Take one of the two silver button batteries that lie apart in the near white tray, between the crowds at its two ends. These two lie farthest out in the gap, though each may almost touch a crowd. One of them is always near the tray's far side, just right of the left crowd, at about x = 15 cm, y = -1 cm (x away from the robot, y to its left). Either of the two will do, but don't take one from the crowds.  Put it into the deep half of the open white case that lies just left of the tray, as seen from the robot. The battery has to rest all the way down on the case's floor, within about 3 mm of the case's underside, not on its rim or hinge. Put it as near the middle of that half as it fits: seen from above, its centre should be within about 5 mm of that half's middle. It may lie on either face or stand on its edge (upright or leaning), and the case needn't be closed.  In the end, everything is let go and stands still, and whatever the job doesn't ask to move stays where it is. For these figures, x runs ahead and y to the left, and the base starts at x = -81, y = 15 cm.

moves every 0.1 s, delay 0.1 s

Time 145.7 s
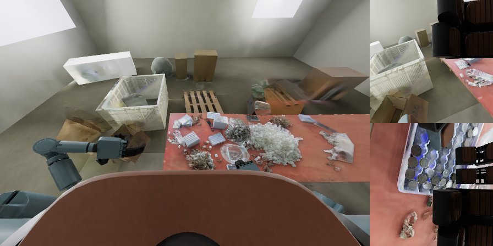C550 R598713311508598517484518403021e606632241 L407639325468548582595510530147e387628257 E500550

R500504500500500500493
R500504500500500500493
R500503500
R500503500
R500502500500500500493
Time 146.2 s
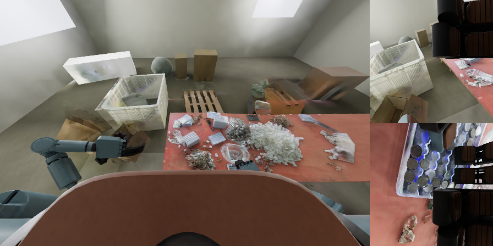C550 R598712311507598517484518403015e606632241 L407637325468548582595510530147e387628258 E500550

R500501500500500500494
hold
hold
hold
hold
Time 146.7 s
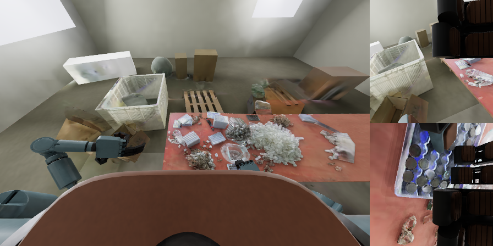C550 R598712311507598517484518403010e606632241 L407637325468548582595510530147e387628258 E500550

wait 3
R501499500
R501496500
R499492500
R497488500
R494487500
R492487500
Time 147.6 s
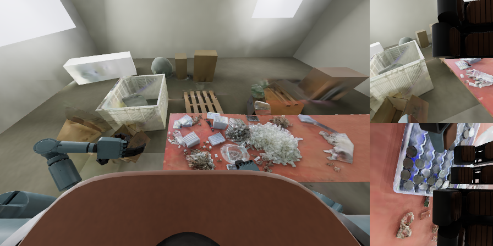C550 R598712311507598517484518403010e606632241 L407640326468547582595510530147e387629256 E500550

R492489500
R496494500
R499498500
hold
hold
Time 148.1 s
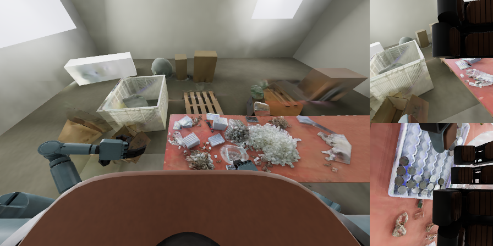C550 R595713312507598517484518403010e604632241 L407644325468547582595511530147e388629254 E500550

R494498499501502500500
R488496498501503500500
R485496497500504500500
R486495497500504500500
R486496497501503501500
R486497497501504501500
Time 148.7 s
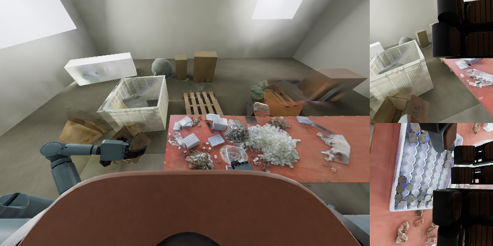C550 R590713311509598518478520404010e599633240 L406646326468547582595511530147e388629253 E500550

R486499497501504501500e497501487
R485499497501504500500e496501488
R483499496501503500500e492500496
R483499497501503501500e490499502
R485499498501504501500e490499503
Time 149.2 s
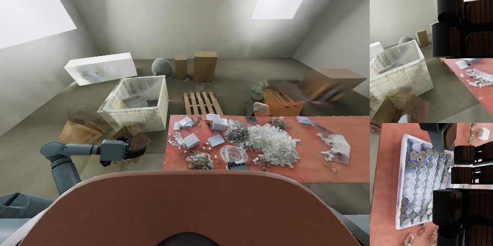C550 R582713309510598519472521406010e593633237 L406646325468548582595511530147e388629253 E500550

R493500500500504501500
R492501499500503500500
R488502497501503500500
R485502497501503501500
R486503498501504500500
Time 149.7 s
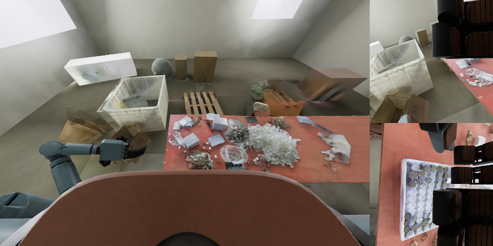C550 R576711308511598519466522409010e588632237 L407645325468548582595511530147e388629253 E500550

R487502498501504500500
R488503497500503501500
R490502498501502500500
R493502499
R494502499
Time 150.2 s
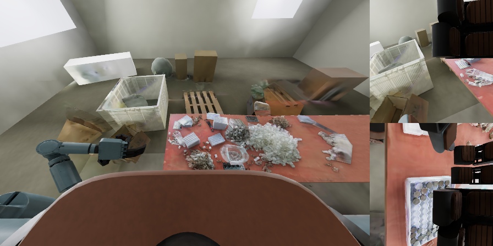C550 R571709307512597520461523411010e583631237 L407642325468548582595511530147e388629255 E500550

R494502499
R493502499500501501500
R494503499
R494502499
R494502499
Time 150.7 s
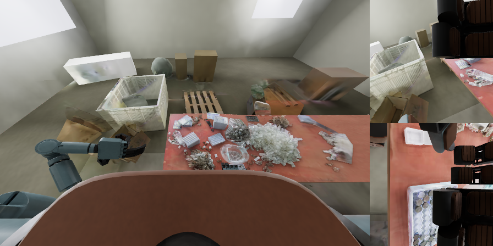C550 R568709306512597519460522411010e580631236 L407641325468548582595511530147e387629256 E500550

R495502499
R496502499
R496502500
R497502500
R497501500
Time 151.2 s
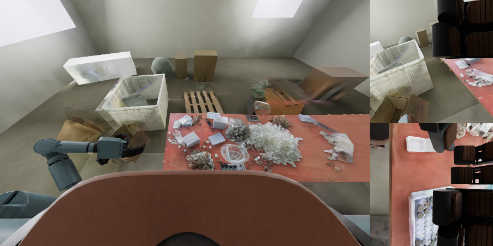C550 R566708306512597519460522411010e579631236 L407639325468548582595511530147e387628256 E500550

R497501499
R497501499
R497502500
R498502500
hold
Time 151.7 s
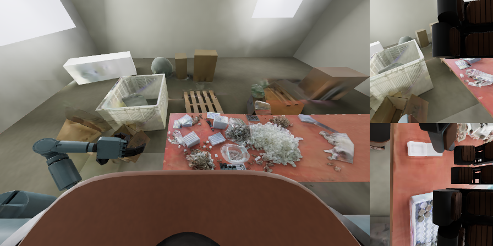C550 R564708306511597519460522411010e578631236 L407639325468548582595511530147e387628257 E500550

R499501500
R499502500
R499503500
R499503500
R498503500
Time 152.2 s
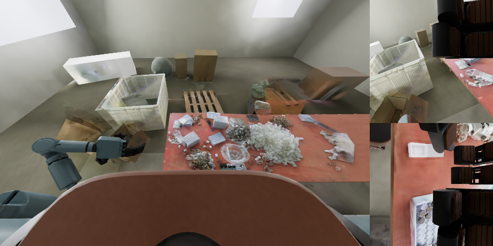C550 R564708306512597519460522411010e578631236 L407638325468548582595510530147e387628257 E500550

R498503499
R499503500
hold
hold
hold
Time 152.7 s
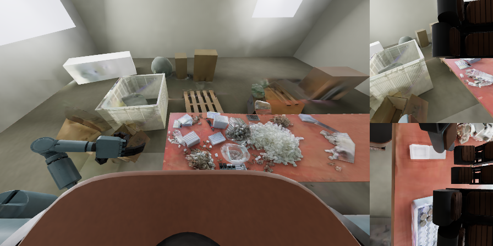C550 R563708305512597519460522411010e578631235 L407637325468548582595510530147e387628258 E500550

hold
R501502497
R502503495
R502504494
R502503495
R502503495
R502503495
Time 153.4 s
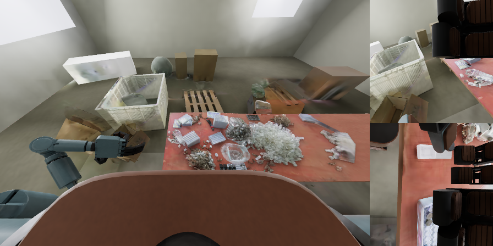C550 R564708303512597519460522411010e578630234 L407636325468548582595510530147e387628259 E500550

R502503496
R502503497
R502503497
R501502497
R501502497
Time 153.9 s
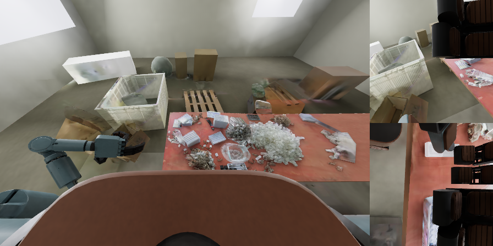C550 R565709301512598519460522411010e578631233 L407635325468548582595510530147e387628259 E500550

R501502498
R501502498
R501502498
R501501498
R501501498
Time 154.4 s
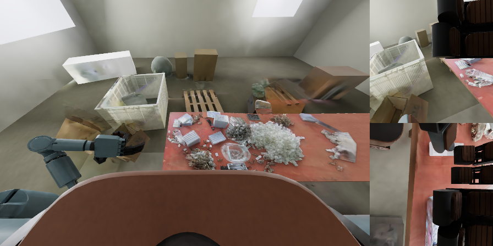C550 R565709300512597519460522411010e578631232 L407635325468548582595510530147e387627259 E500550

R501502498
R500502499
R500503500
R500503500
R500504500
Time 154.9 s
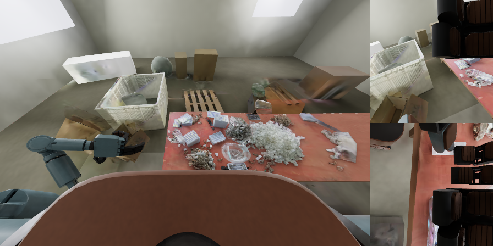C550 R566709300512597519460522411010e579631232 L407634325468548582595510530147e387627260 E500550

R500503500
hold
hold
hold
hold
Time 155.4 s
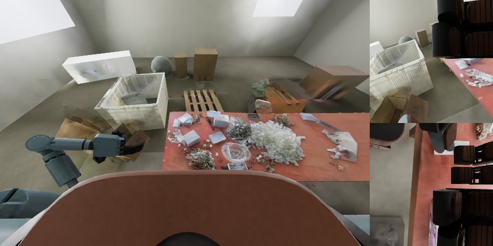C550 R566709300512597519460522411010e579631232 L407633325468548582595510530147e387627261 E500550

hold
R500501500500500500509
R500501500500500500509
hold
hold
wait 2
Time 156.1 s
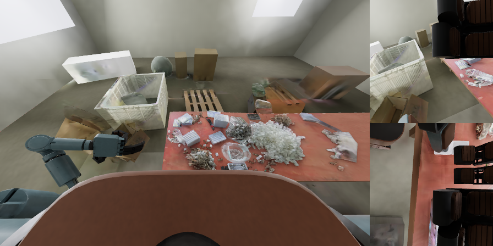C550 R566709300512597519460522411015e579630232 L407633325468548582595510530147e387627260 E500550

R500500500
hold
R500495500
R500491500
R500486500500500500526
R501485500500500500526
R500484500500500500512
R500485500
